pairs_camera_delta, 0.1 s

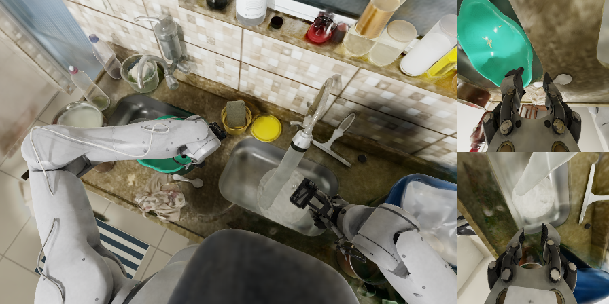R 247 153 693, -18 0 98, 63 -77 12, 34. L -124 25 868, -19 25 95, 61 79 -8, 35. Camera 872, 0 -35 -94

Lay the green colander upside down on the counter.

R: position x=+0 y=+0 z=+0 grip=-1 | L: position x=-8 y=+1 z=+3 rotation rx=-2.9 ry=-0.6 rz=+0.2 grip=-1
